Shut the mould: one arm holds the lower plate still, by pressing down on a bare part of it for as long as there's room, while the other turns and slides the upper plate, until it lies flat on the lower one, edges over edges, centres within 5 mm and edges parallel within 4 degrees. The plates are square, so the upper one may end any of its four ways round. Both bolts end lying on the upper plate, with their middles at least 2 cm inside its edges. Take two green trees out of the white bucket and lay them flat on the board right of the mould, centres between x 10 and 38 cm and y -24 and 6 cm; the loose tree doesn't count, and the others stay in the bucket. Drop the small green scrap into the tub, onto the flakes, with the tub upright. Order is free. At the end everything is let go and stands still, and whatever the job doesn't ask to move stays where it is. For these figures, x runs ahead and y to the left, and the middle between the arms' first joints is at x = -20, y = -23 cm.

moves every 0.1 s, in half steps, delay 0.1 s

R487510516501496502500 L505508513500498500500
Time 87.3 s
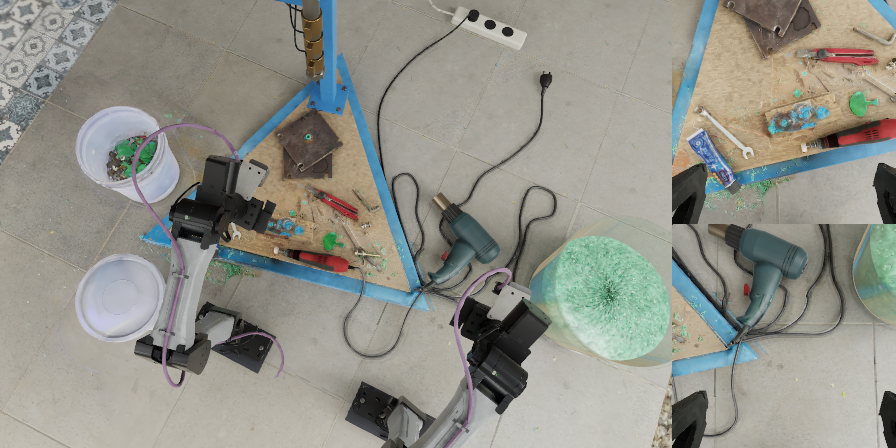C575 R581742271523587543590499456090 L458744332520589541589500455090

R474520533503494503500 L509516524498496501500
R460530552503492503488 L515528539498492501500
R454530564508492503488 L519534551498490501500
R456528570510492503493 L520536554500488500500
R473516553509498501500 L514524544502490499500
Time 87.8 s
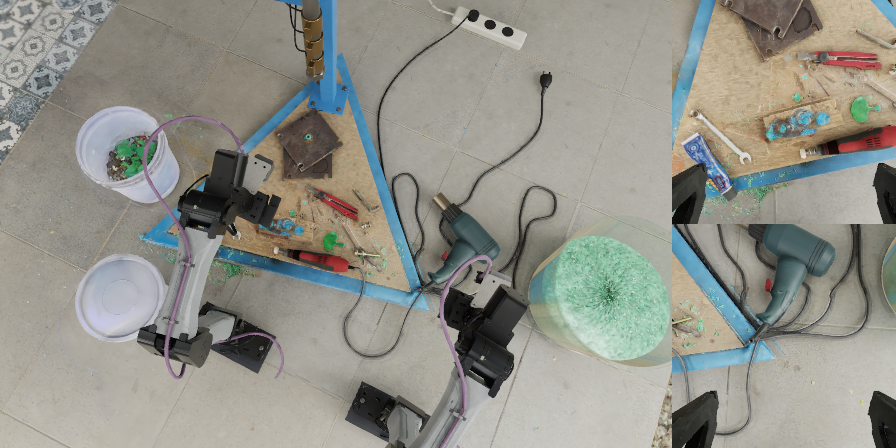C575 R573749278516588544593501463078 L460748336519590539590499457090

R474518557509498501491 L514524544502488499500
R469520561510498503491 L515524546502488499500
R458530571510494503500 L520532552500488500500
R472522556510496503500 L514526544500490500500
R472520557510498503492 L514526544502490499469
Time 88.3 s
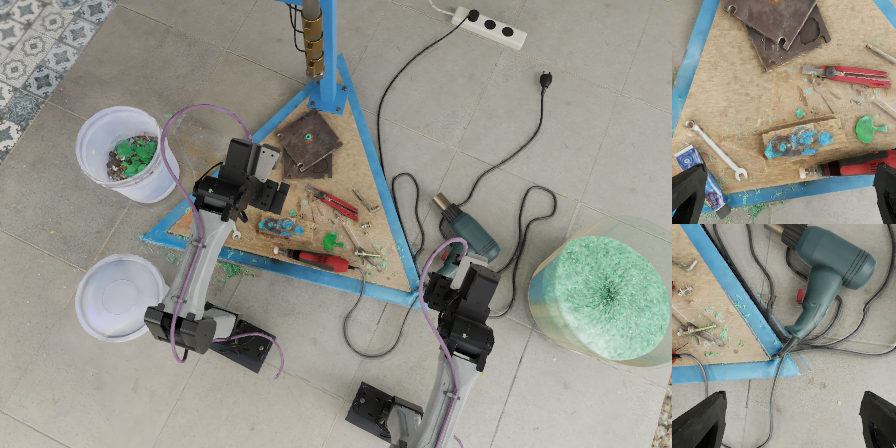C575 R565755288511588547595505469069 L463754344517591539593499462090

R468518563511496502492 L515524546504488499469
R455526573512492504495 L518528553502488499484
R466522558510494503500 L514526544501490502500
R469520559510496503491 L515524546503490501500
R465520565510494505492 L516516549504488500500
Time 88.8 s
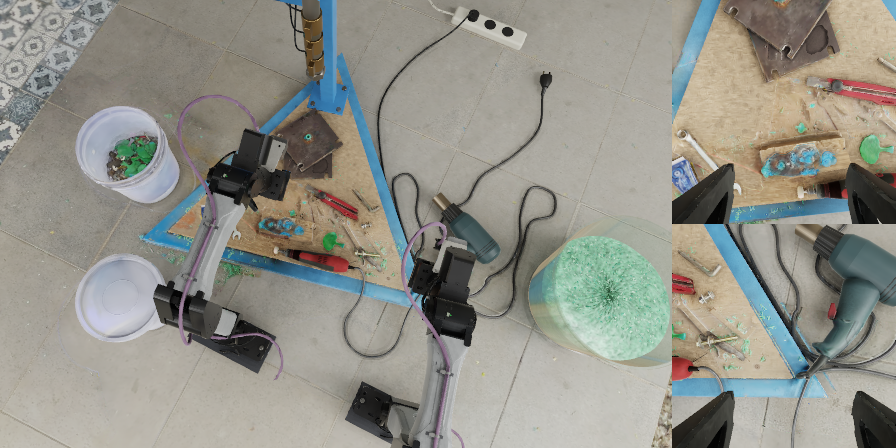C575 R558761298507587549596508474059 L466760351514592537594499467059

R451528574510492505500 L519518557506488498500
R462524557508494505500 L516512547504490499500
R462522559510494505491 L516514547504490499500
R462518564512494504491 L519514551504488500500
R449528575511490507495 L522520558504488500500
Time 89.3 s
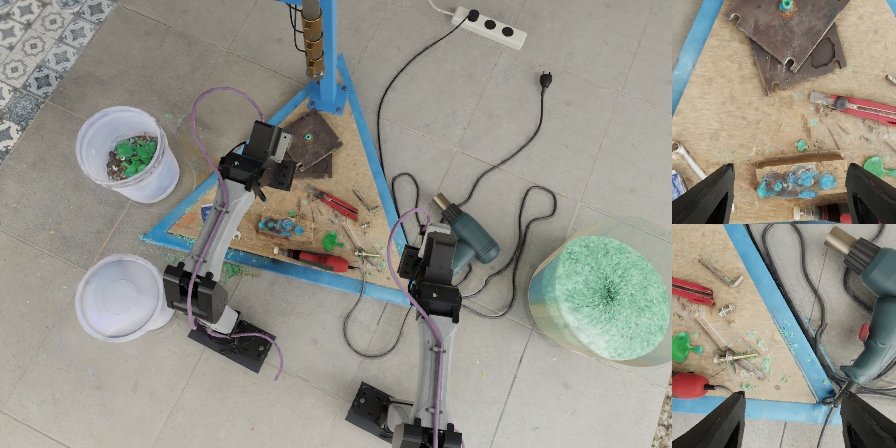C575 R551767308502586552597510479047 L469765358512592537596499472059

R460522558508492505500 L517518545504490500500
R461520560510494505492 L515518546504490500500
R456516564513492506492 L516516547504488500500
R445524576512490508495 L520520559504488499500
R457518561509492507500 L515518546502490499500
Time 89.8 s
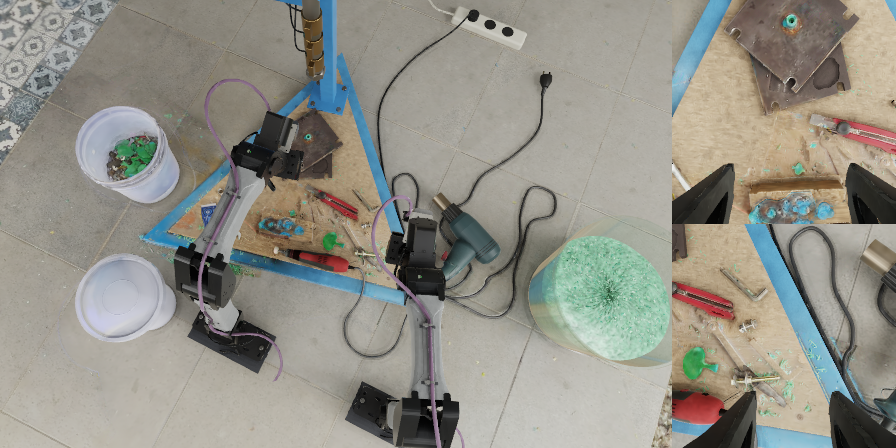C575 R543775318497585553598513485037 L472770366510592538597499477059

R456510566512492508491 L514520544503490501500
R453498573516490509491 L515520546503488501500
R441502586518488508500 L520524554503488501500
R451502570515490507500 L516522543503490501500
R451506568514490508492 L516524541503490501500
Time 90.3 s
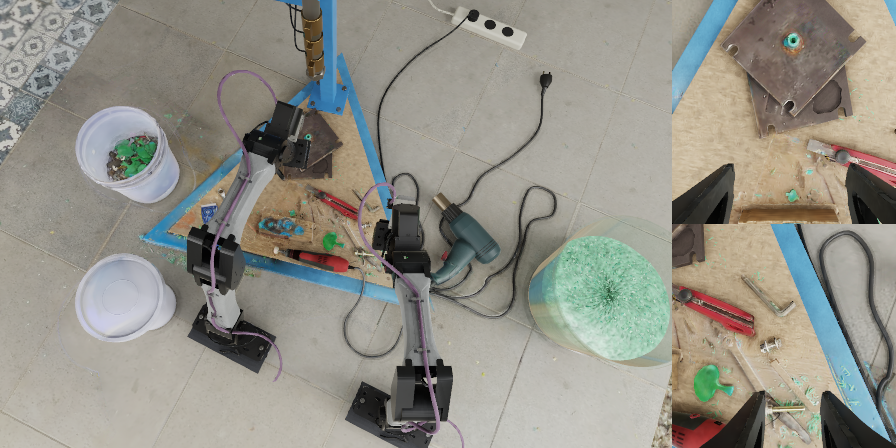C575 R535783328492584553598515491028 L475775374508592537598499482059

R450504572514490510492 L515522546503488501500
R440508585516488509495 L519524557503488501500
R448504567514490508500 L514524544501490502500
R447506565512488508491 L514528537499490503500
R447506569514488510492 L514528537499488503500
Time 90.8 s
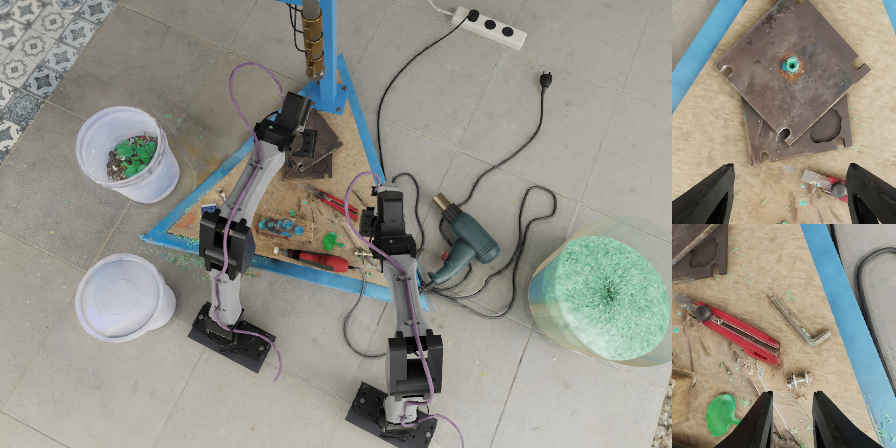C575 R527789338486583555598518497018 L478780383506592538599499487059

R439510583515486511500 L518530547499488503500
R449508564512488508500 L512530532497490503500
R447510563512488508495 L509534529495490504500
R444510566512488510495 L509536531495488504500
R438516579514486510500 L514538544497488503500
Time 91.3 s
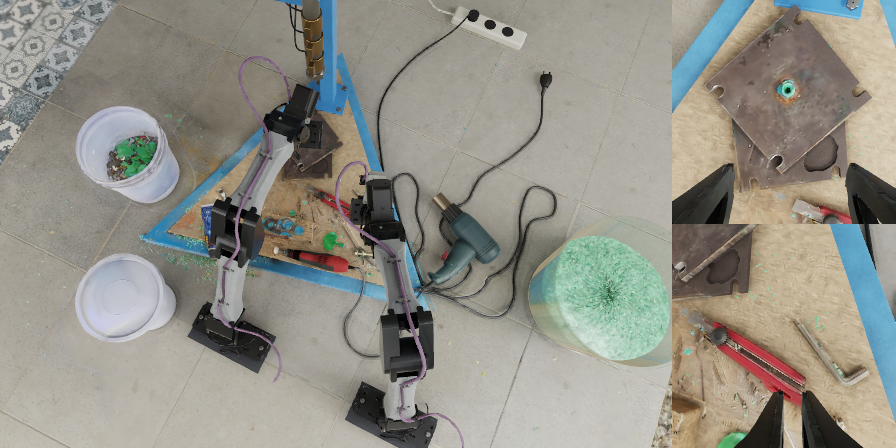C575 R520795348481580556598521503007 L481784391504592539600499492059

R433526579512486510495 L510534526495490504500
R432532575510488509495 L502528506493492505500
R439524566509490507500 L495516493493494505500
R443524564508494505500 L496506495497496503500
R447524558507496506500 L497506499
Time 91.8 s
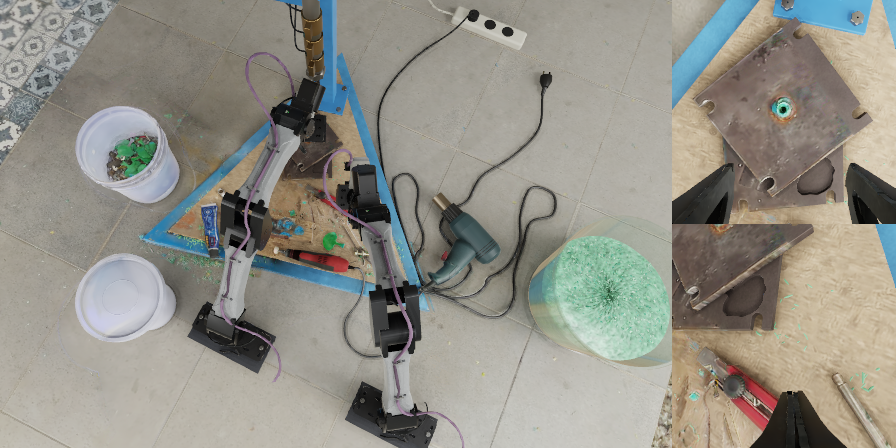C575 R510803361475578557597524510000 L483788395502593538600499497059

R452526554506498504500 L497508499
R467520536 L497508499
R472520528 L499508498
R477516524 L499506498
R476514526 L500504500
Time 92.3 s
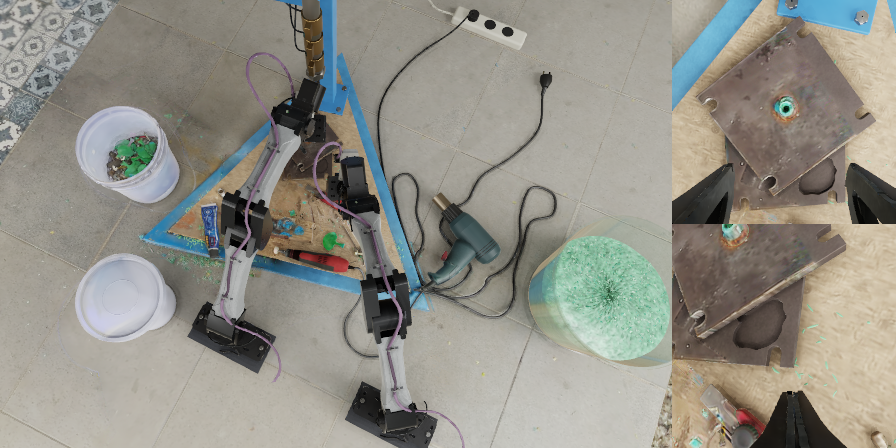C575 R504808369472576559596525512000 L483788395501593537600500498059

R478518521
R478518517
R480516516
R482514515
R482514515
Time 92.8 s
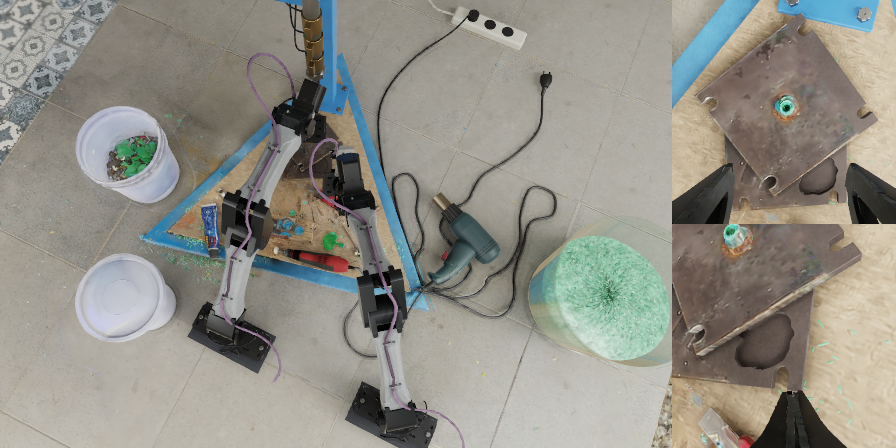C575 R501811373472576559596526512000 L483789395501593537600500498059

R483514513
R486512509
R489508506
R491504504
R491502505
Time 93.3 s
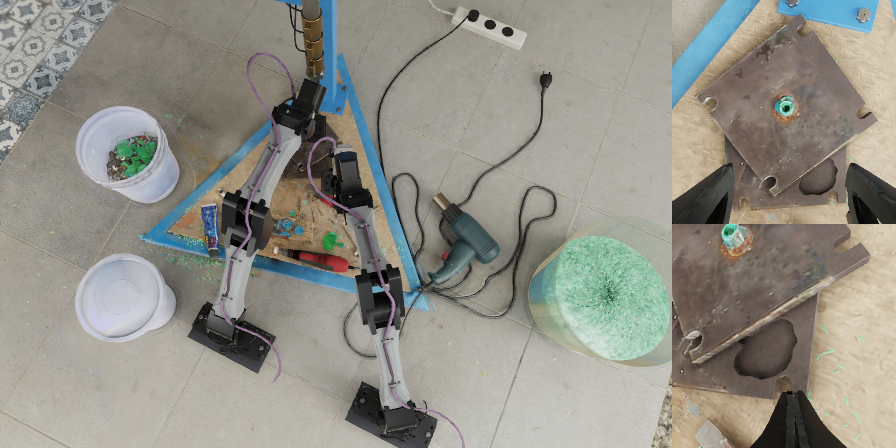C575 R500812374472576559596526512000 L483789395501593537600500498059

R489502506
R491502505
R494506500
R497504499
hold
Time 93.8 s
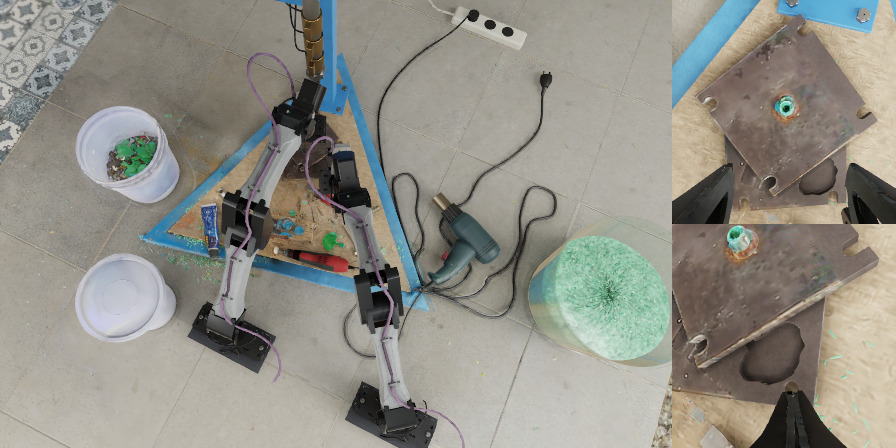C575 R499812375472576559596526512000 L483789395501593537600500498059

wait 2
R500504500 L500514506
R497508499 L500528511
R495514498 L500556522500500500489
R495520498500498500500 L499580532500498500489
R495518498 L498572524498498501494
R495522498 L498574522498498501492
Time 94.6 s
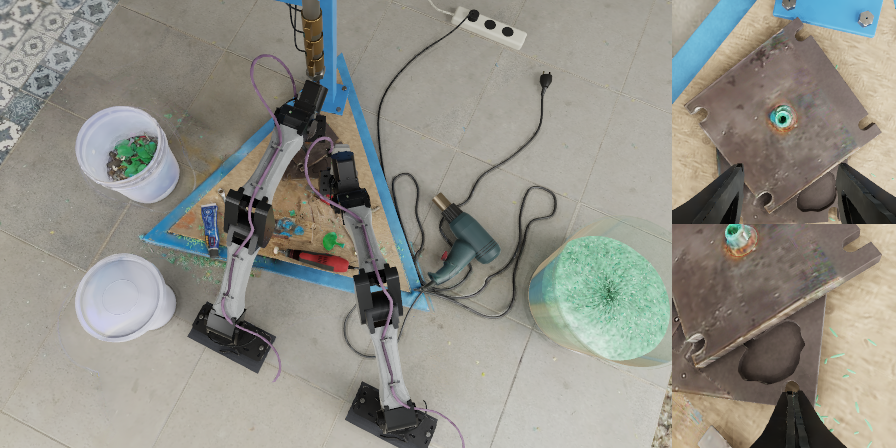C575 R498813374472576559596526512000 L484795398501593537600500498049

R497522497 L494562524500498500492
R497522497 L495556526
R497524497 L493556520
R497524497 L491550516
R497524497 L492540512
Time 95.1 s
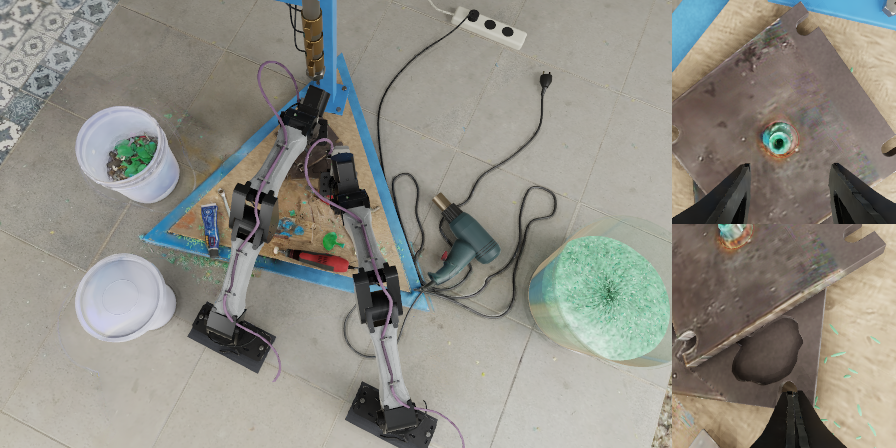C575 R498816374472576559596526512000 L484806400500593536600501498041

R497520497 L491534510
R497520497 L491534505
R497518497 L491534504
R497520497 L490536502
R497520497 L490538502
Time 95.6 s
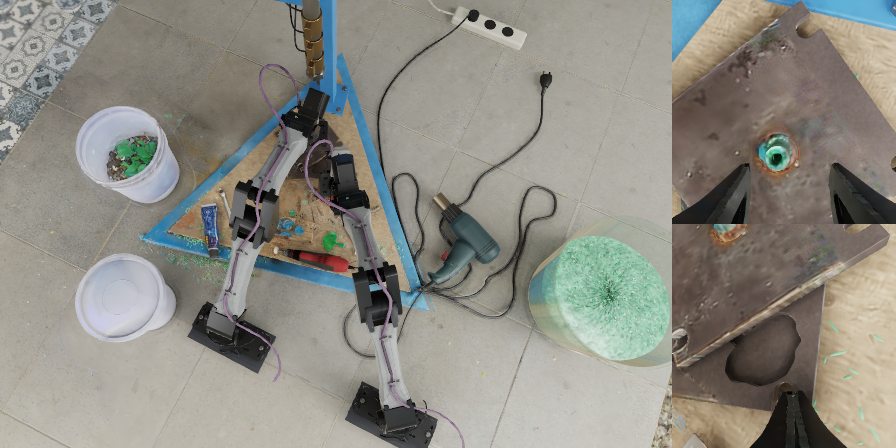C575 R498817375472576559596526512000 L485810402500593537600500498041

R496522495 L490538502
R497522493 L490534502
R497522493 L490526502
R496522491 L490522502
R498522490 L489518500
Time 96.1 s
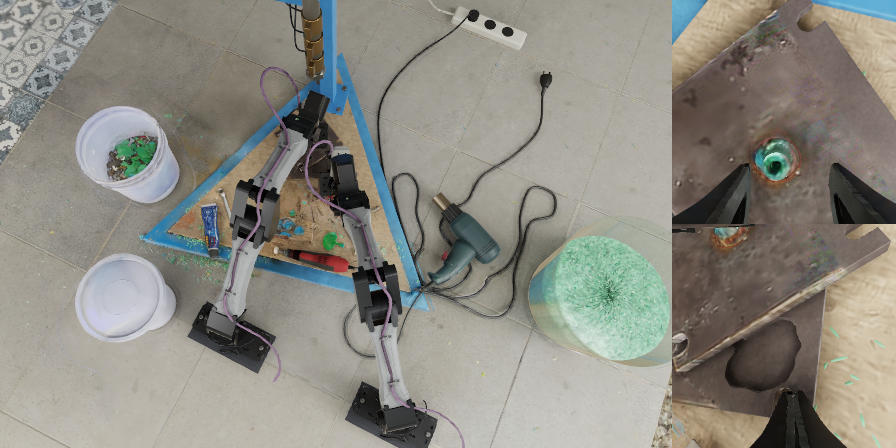C575 R498818375472575560596526513000 L485812402500593537600500498041

R498522490 L489518500
R498522490 L489518500
R500522487494498500500 L491516499
R501522485493498498500 L496512500
R501520487493500498500 L499508498
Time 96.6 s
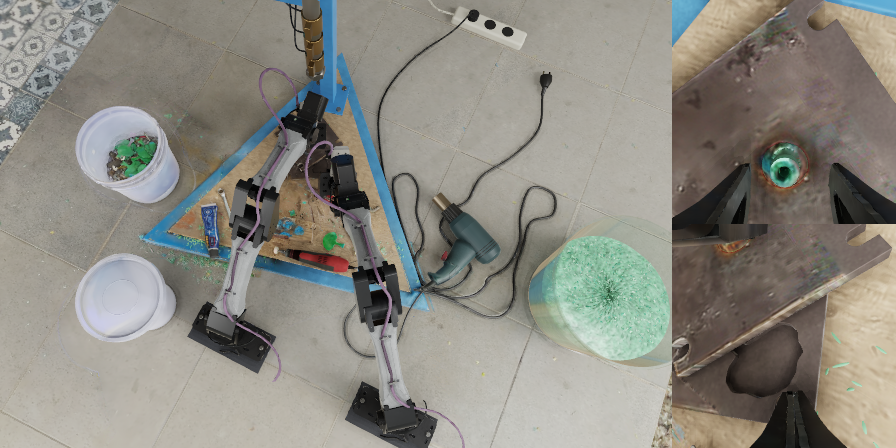C575 R498817376471573562596526513000 L483814402500593537600500499041

R503522484491500499500
R503522484490500497500
R502522482490500497500
R503522484490500497500 L502500499500500500460
R503522484491500499500 L502500499500500500460
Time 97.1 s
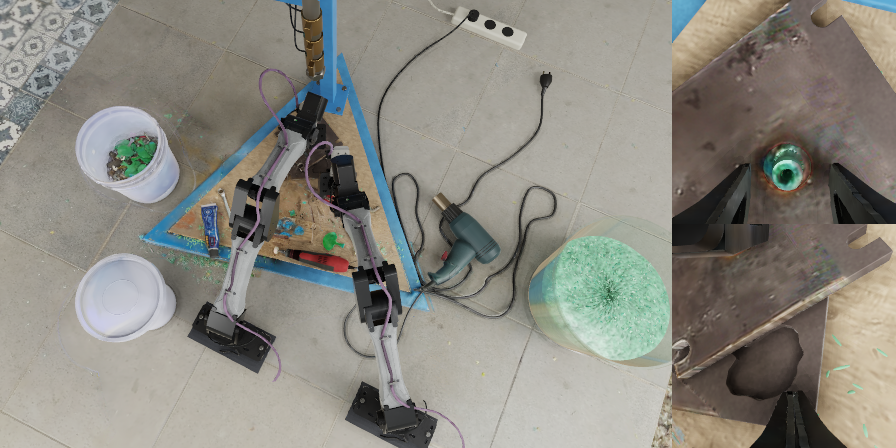C575 R498817376471573562596526514000 L483815402500593537600500499030

R502522482491500499500 L502500499500500500482
R502524482491500499500 L504500499499500498486
R503522484490500497500 L504500499499500498486
R503522484489500498500 L504500499499500498486
R503522484489500498500 L503496501
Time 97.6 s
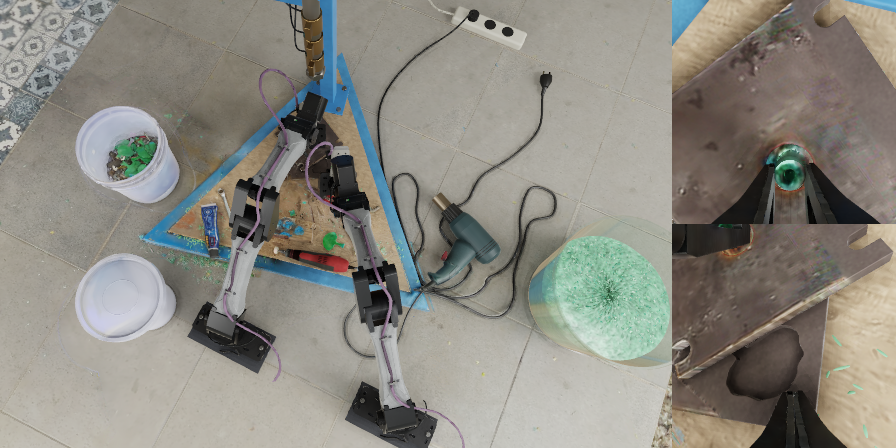C575 R498817376471572563596526514000 L483815402499593537600501499015

R503522484489500498500 L503492503
R503522484489500498500 L504488505
R503522484489500498500 L504484505
R503522484489500498500 L504486505
R503522484489500498500 L504486505
R503522484489500498500 L504486505
R503522484489500498500 L504486505
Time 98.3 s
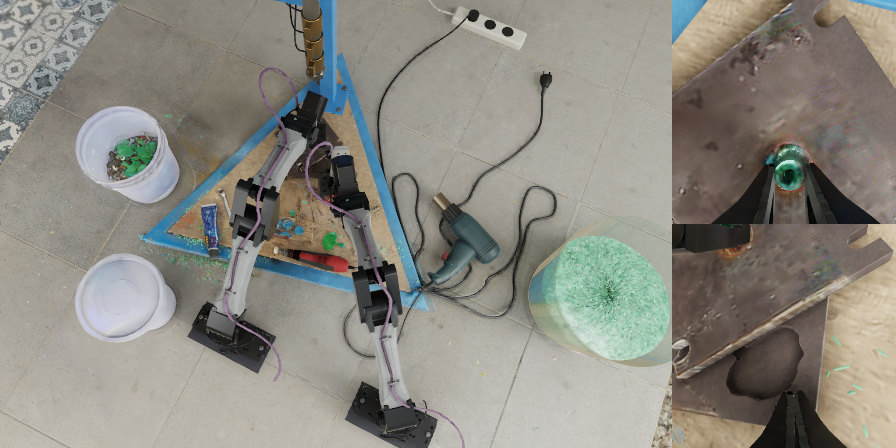C575 R498817376471572563596526514000 L483815402499593536600501499015

R503522484489500498500 L504486505
R503522484489500498500 L502486506
R503522484489500498500 L502486506
R503522484489500498500 L502486506
R503522484489500498500 L502486506
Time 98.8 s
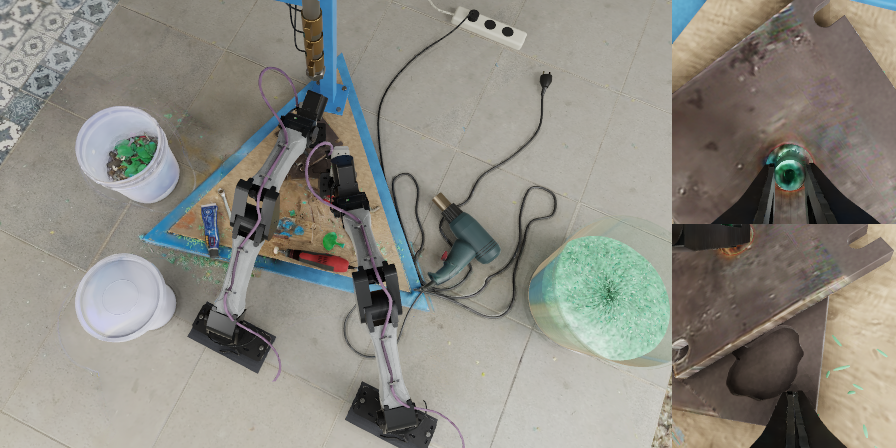C575 R498817376471572563596526514000 L483815402499594535600501499015

R503522484489500498500 L502488506
R503522484489500498500 L503488501504506499490
R503522484489500498500 L501488497504512499490
R503522484489500498500 L502488495504516499490
R503522484489500498500 L503488490504522499490
R503522484489500498500 L503488486502526499490
R503522484489500498500 L502488482500528500490
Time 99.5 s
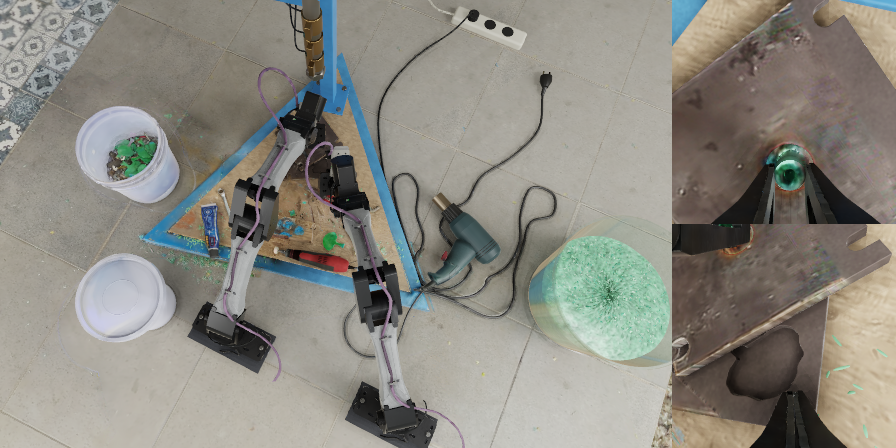C575 R498817376471572563596526514000 L483815402501593537600500496015

R503522484489500498500 L501488480500528500490
R503520484490500497500 L502488478500528500490
R501520487491500499500 L502488476498528501490
R502520489493500498500 L503488475498528501490
R502520489493500498500 L503488473498530501490
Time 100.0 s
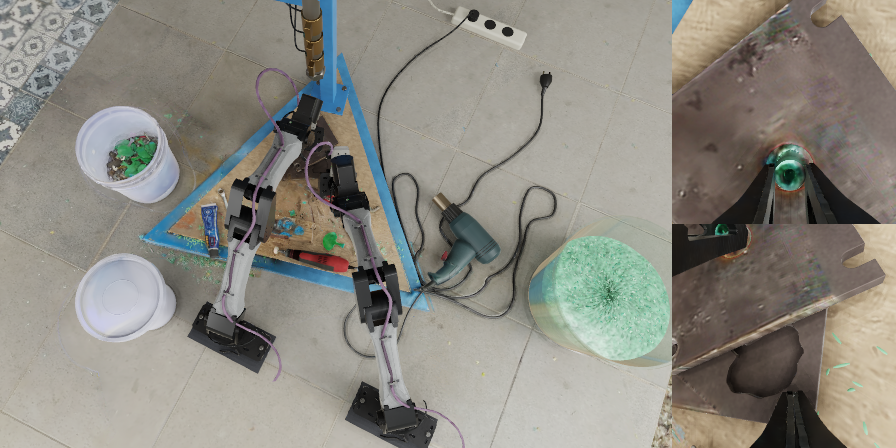C575 R498817376471573562596526513000 L483815401505593537599500485015

R502520489493500498500 L502488471498530501490
R502520489493500498500 L501488470496530501490
R502520489493500498500 L503488469496530501490
R502520489493500498500 L503488467496530501490
R502520489493500498500 L502488465496530501490
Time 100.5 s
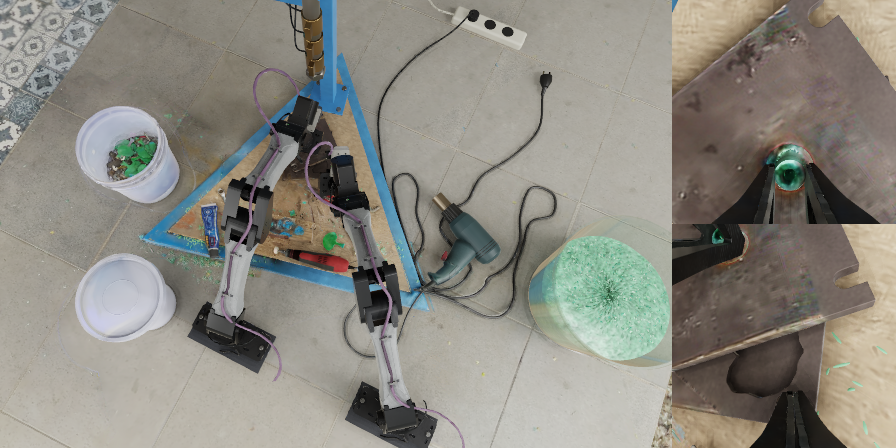C575 R498817376471573562596526513000 L482815400510592537596500474015

R502520489493500498500 L500488466496530501490
R502520489493500498500 L499488464494530502490
R502502489493500498500 L500488466494526502490
R502486489493500498500 L500488466494524502490
R500484489493500498500 L501488468494520502490
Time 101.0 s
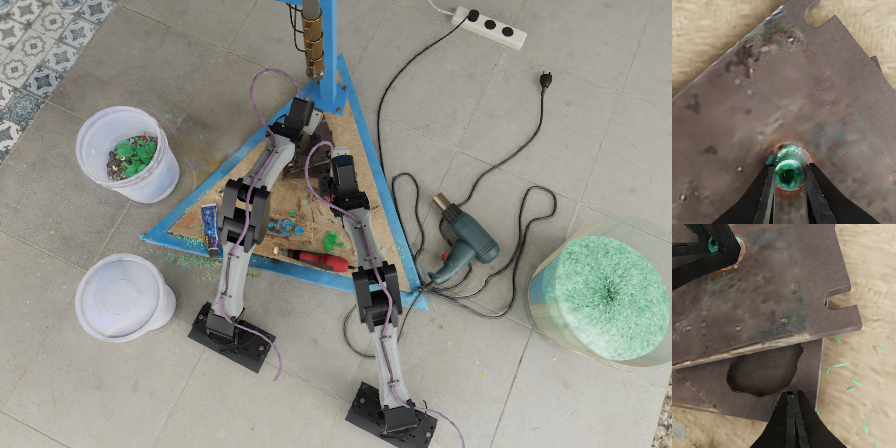C575 R498817376471574561596526513000 L482815398514592536593500463015

R501474491 L501488468494518502490
R500464496 L501488468494516502490
R500458500 L501488468494516502490
R501454502 L501488463494522502490
R500450506 L500488461494526502490
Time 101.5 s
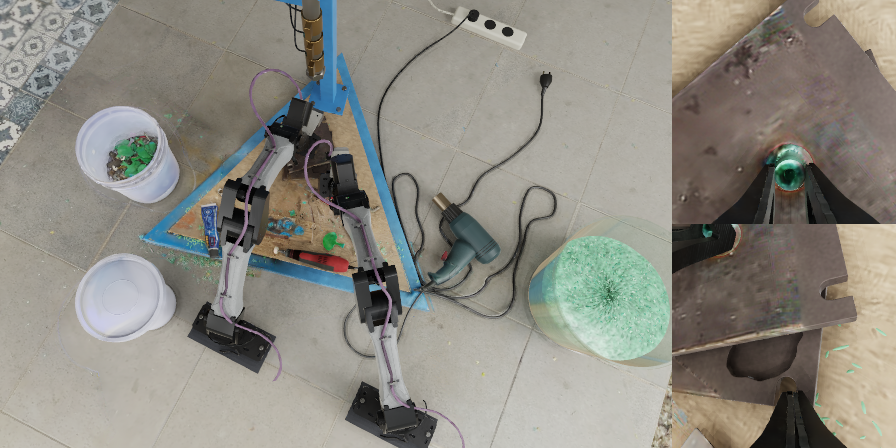C575 R498818373472578556596526512000 L482815398516592536591500459015

R497444516511500502500 L501486463494526502490
R497436527518500504500 L502486465496526500490
R496434529520500503500 L501486468496524500490
R496434529520500503500 L501486468496524500490
R496434529521500505500 L501486470496522500490
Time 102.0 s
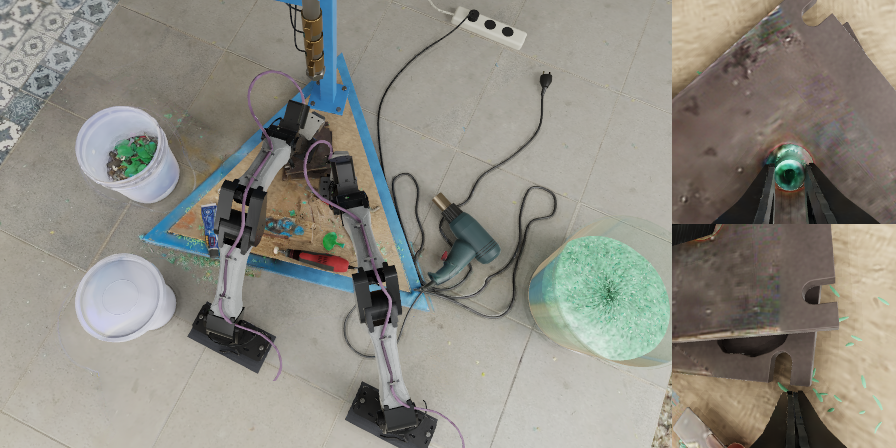C575 R498820370473581552596525510000 L482815395519592533586501448015

R496434529519500506500 L501486470496520500490
R496434529518500504500 L502486471496518500490
R496436529518500504500 L503486473496516500490
R496436529518500504500 L503486475496512500490
R495438527518500504500 L503486475496510500490
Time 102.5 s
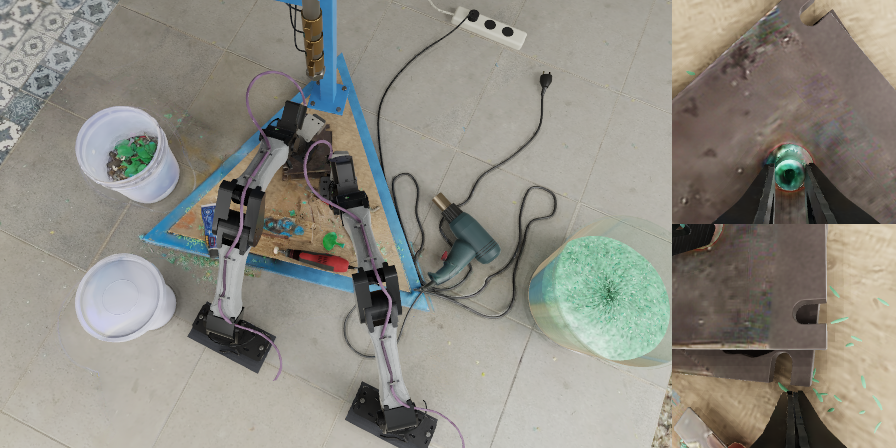C575 R498819371473581553596525511000 L482815394522592532582500443015

R497446525517500504500 L504486477496510501490
R498466518511500502500 L504486477496508501490
R500490511 L503486480496506500490
R501508502 L503486486
R503516497 L504486494
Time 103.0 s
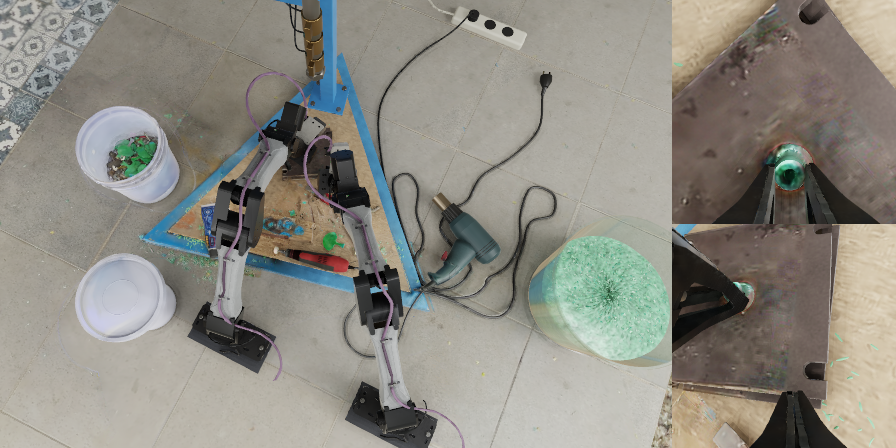C575 R498810375471575560596526513000 L481815391522593529579500439015

R502520495 L506486498
R502520495 L506486500
R502520495 L507486502
R502518495 L506486504
R502518495 L507486506503496497490
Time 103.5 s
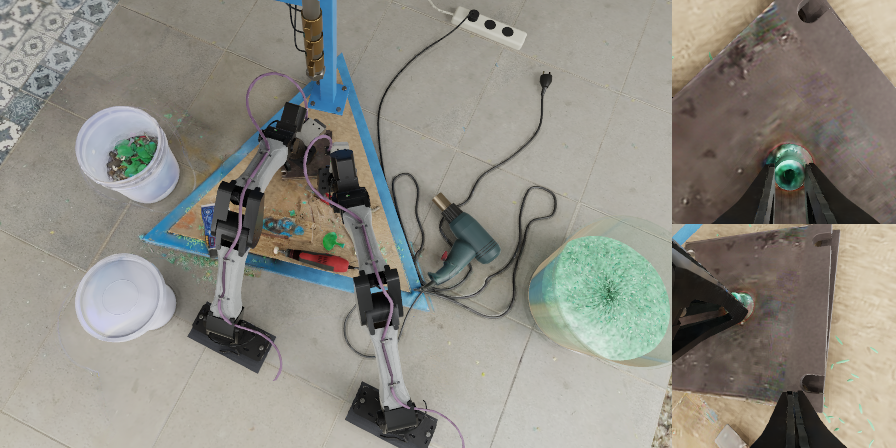C575 R498809375471575560596526513000 L481815390522594527578500438015

R502518495 L507488506505496496490
R502518495 L505488507505498496490
R502518495 L505488509
R502516495 L505488513505498496490
R502518495 L505490513505498496490
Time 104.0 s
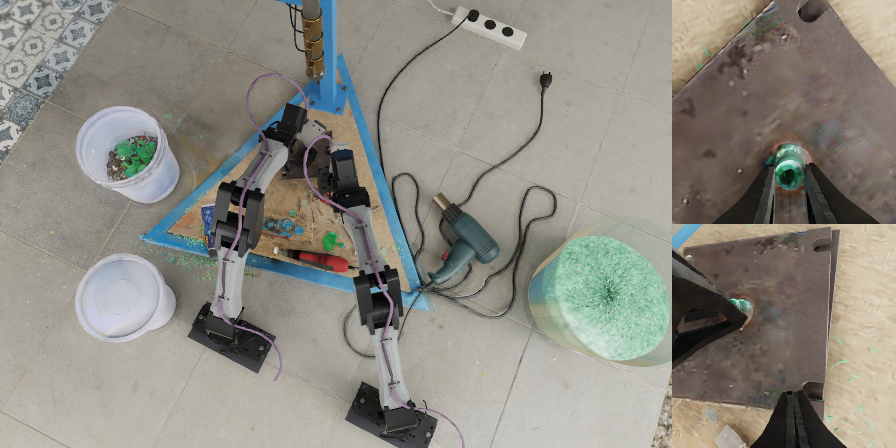C575 R498809375471575560596526513000 L481815389521594526579499438015

R500516496 L505490513505498496490
R500514496 L505490513505498496490
R500510496 L505490513505500496490
L505490513
L504490511
L504490511
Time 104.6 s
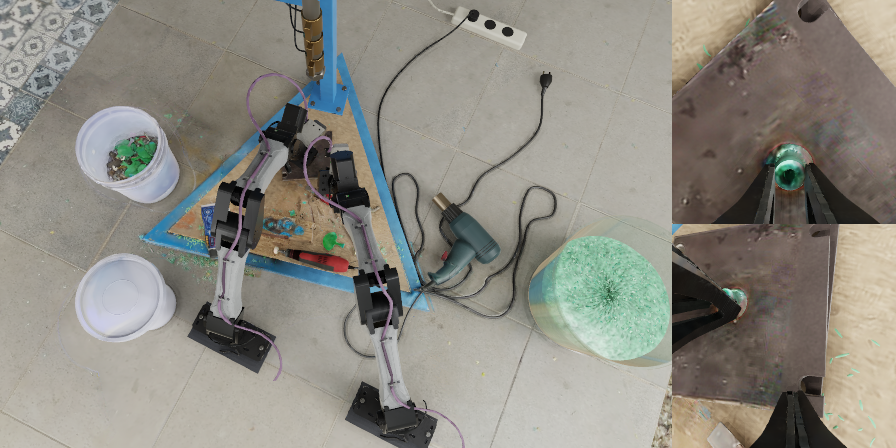C575 R498812374472576559596526513000 L481815389521594526579499439015

L504490511506504498490
L504492511506506498490
L504492509506510498490
L504494509506512498490
R501496502 L507494508504516499490
R501494502 L509496507505518496490
R499494503 L507496508506514498490
R499494503 L505498513506512498490
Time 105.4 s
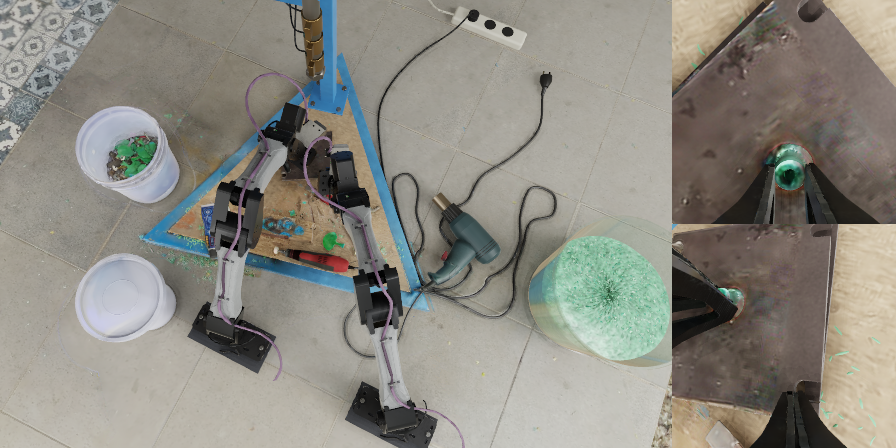C575 R498812374472576558596526513000 L481814388523594525577498436015

R499494503 L507498512506510498490
R501496502 L507498512506508498490
R501496502 L506498515506506500490
R499496503 L501500515507504502490
R499496503 L499500515507502502490
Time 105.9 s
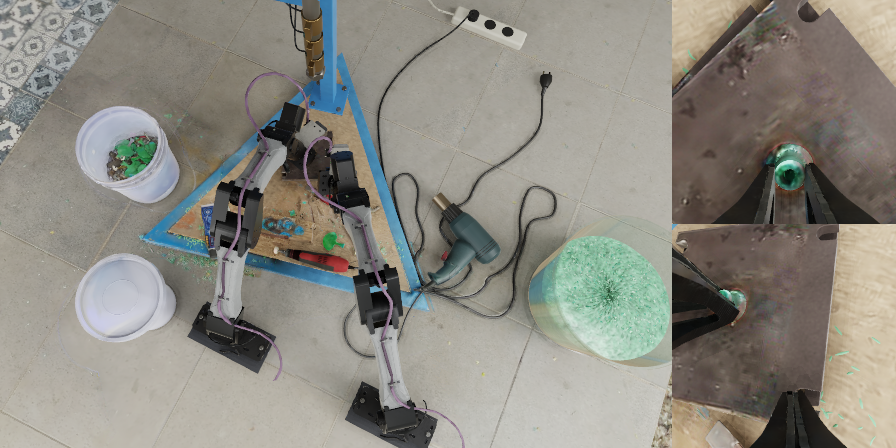C575 R498812374472576558596526513000 L482814388525594524574497433015

R499496503 L497502516507500502490
R501496502 L497500516507498502490
R501496502 L499500513505498502490
R499496503 L498500511
R499496503 L497500510
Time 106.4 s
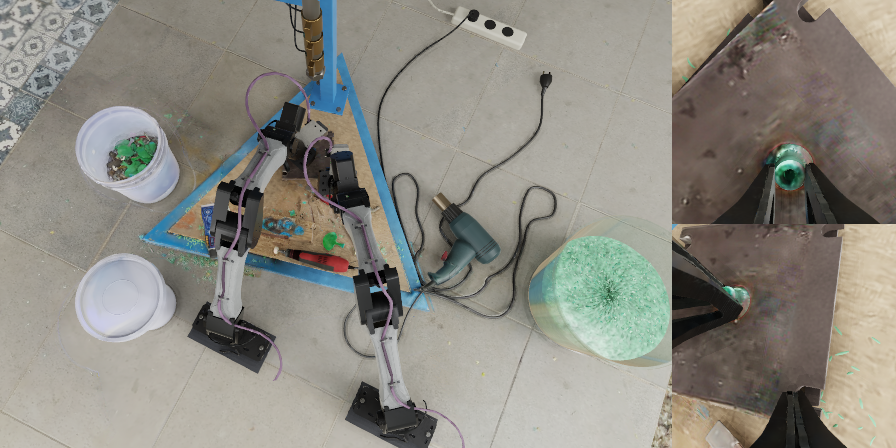C575 R498812374472576558596526513000 L483814388526593524573497432015

R499496503 L496500506
R501496502 L495500504
R499496503 L494500502
R499496503 L496500501
R499496503
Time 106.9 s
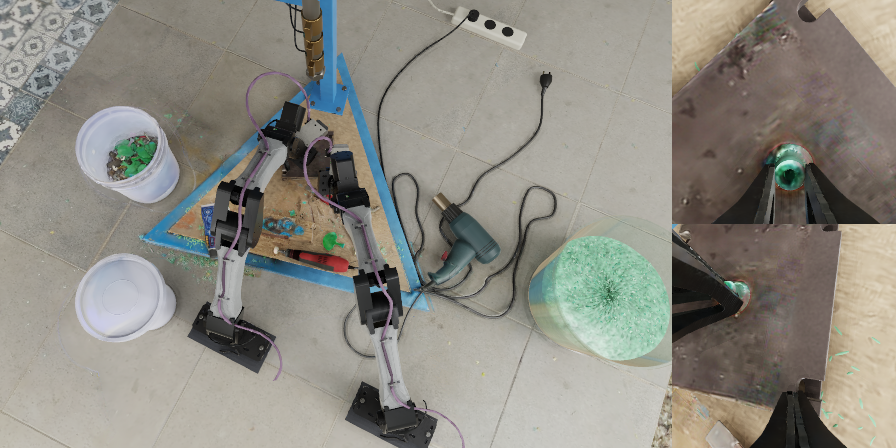C575 R498812374472576558596526513000 L482814389525593526574499432015

hold
hold
hold
hold
R503494492 L500498500500500500526
R510486486 L500498500500500500526
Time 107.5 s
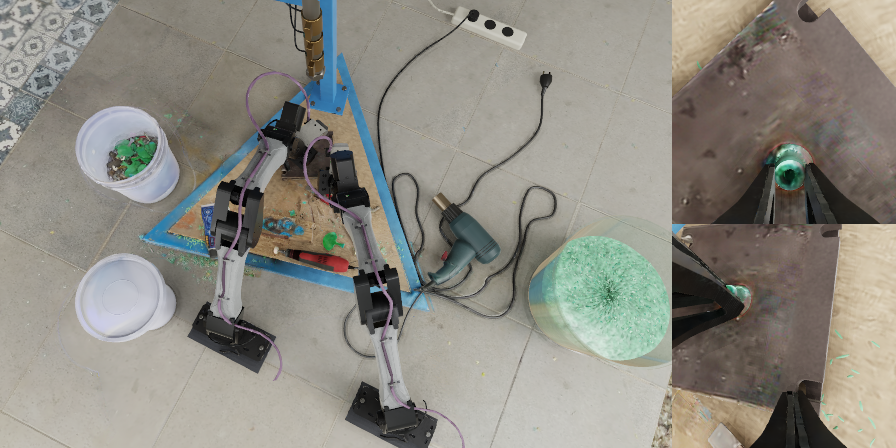C575 R498811374472576559596526513000 L482814390525593526574499433017

R516472475 L498502494498500501521
R523450464 L484546453479500506500
R529416463506498500500 L476578432466500511500
R537396467513498500500 L478574431464500512500
R550392462517490487500 L479526444469500509500
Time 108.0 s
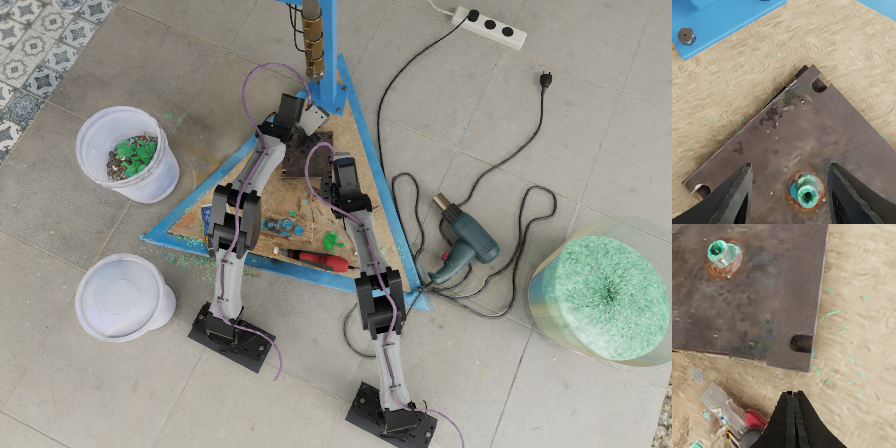C575 R500811367473579555596524512000 L485804396529588537574504432040

R557402448516482475500 L481488456476500509500
R563412440516474464500 L454464464479488506500
R566418432514472458500 L429452471482478504500
R566428437513474461500 L401460471481470505500
R561438441511476462500 L391468477483466506500
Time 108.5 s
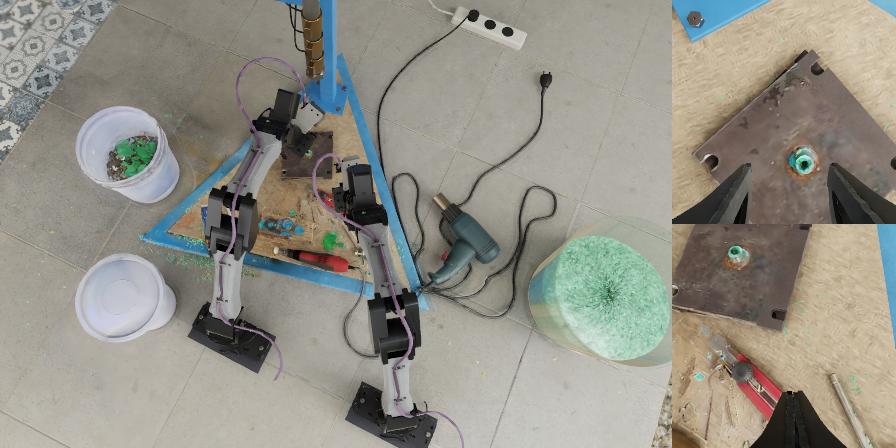C575 R510794357478578559596508526000 L480798394527590535577502436040

R557448442508480465500 L393478478483466506500
R541468455503486475500 L426496473483476506500
R542470452503486475500 L427498472483476506500
R547468448503486473500 L422494474483474506500
R555462436504484471500 L407488475483468506500
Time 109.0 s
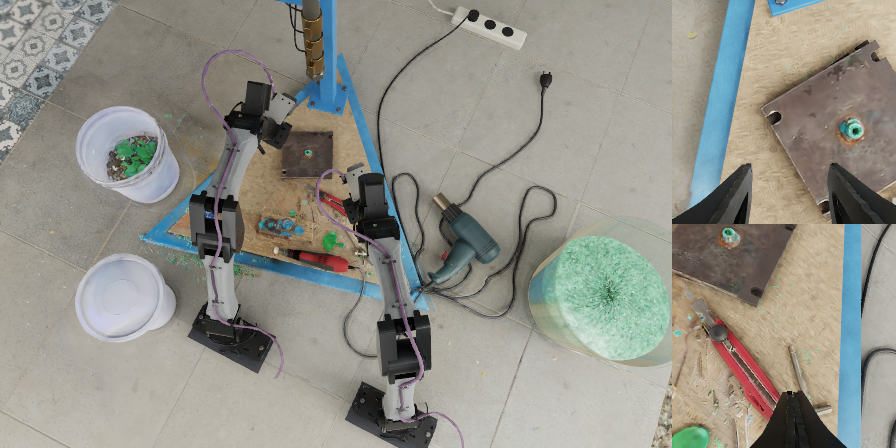C575 R518786350485578561592489537000 L465790396522590538586500450040

R544462453504488477500 L421492476484474508500
R546460451503498486514 L421486476486474508500
R548466446499508492509 L421486476485472506500
R557470429494516496506 L410482476485470506500
R545474444495516498500 L426490474485474506500
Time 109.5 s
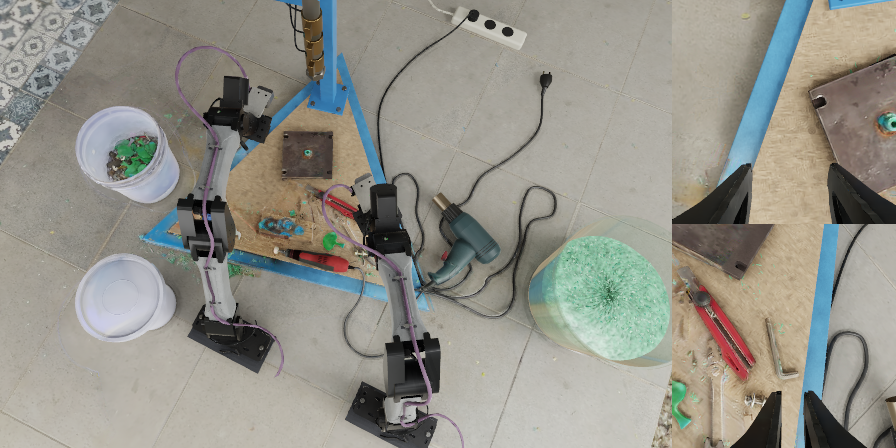C575 R526779342491578562589479540010 L451785397517590541593499464040

R549472443496520501512 L422490474485474506500
R551476436494526507512 L423490471482472504500
R561476424491534510506 L412484476484468504500
R550478439493528509500 L428496474482474504500
R548478439493530509512 L425510471480474503500
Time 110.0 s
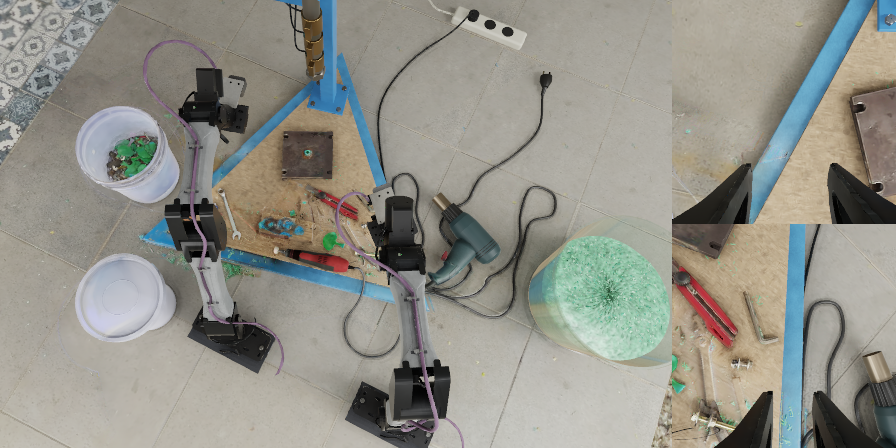C575 R536773333498578562594479529020 L437776400510588546598500479040

R549484432491530510512 L424516469480472503500
R560484420489536511506 L415514474482470503500
R549486432492528507500 L430526473480474503500
R547482433493530509512 L426528474482474503500
R550486428491530510512 L424534475481472501500
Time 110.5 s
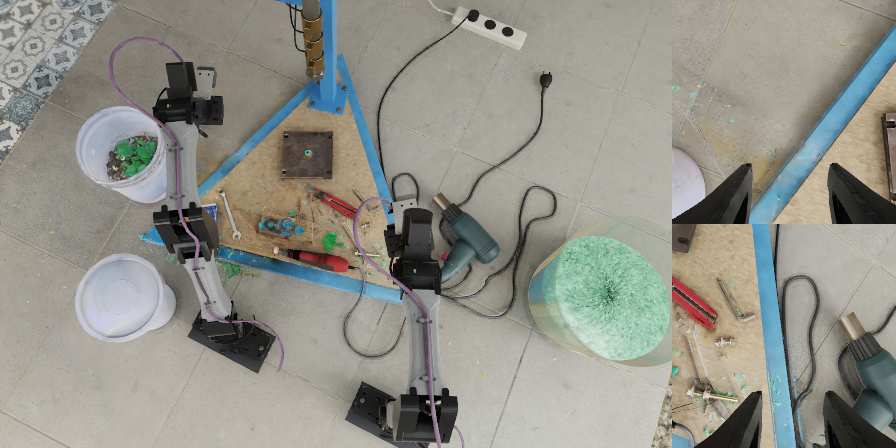C575 R545766324505579561598483513034 L423768400503586550600500495040

R559486418490536512507 L414530477483468500500
R547490431491528510500 L430536479481474501500
R542488431491528510512 L430544473480472499500
R543490428489530511512 L432552468478472498500
R554484418489536511506 L423550465478468498500
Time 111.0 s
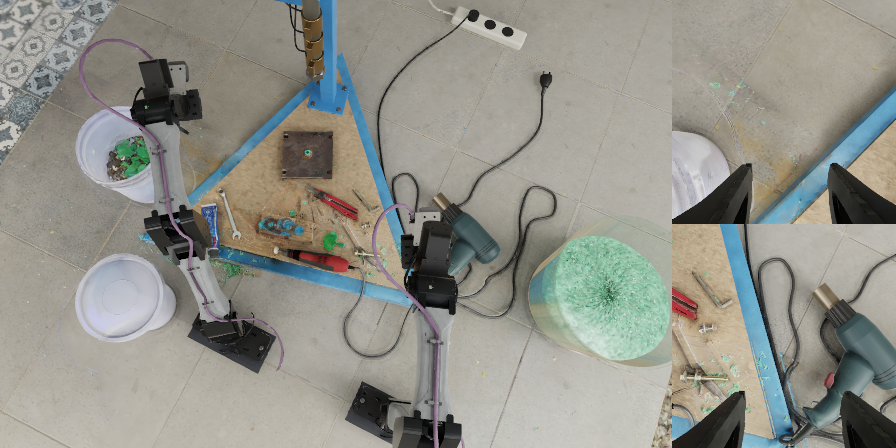C575 R554762315511580558599488498052 L411762400496584554600499509040

R541486433493528509500 L437550468478474500500
R541480433495528508512 L433550463478476500500
R543476433493530511512 L434554456478478498500
R555470424493534511506 L426552451478476498500
R538472441497526510500 L440552454478480500500
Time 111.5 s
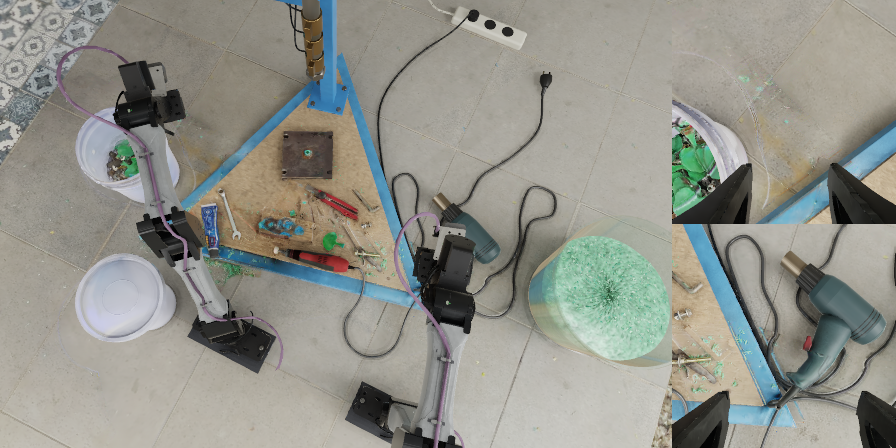C575 R564759304517584552598492480066 L399760398489583554597498523040

R534472438497526510512 L442552447476480498500
R537472433495528510512 L445550439475480497500
R548468424494534513506 L435540430477476496500
R532472439497526510500 L448540436477480496500
R528474438495524510512 L447534432477480496500
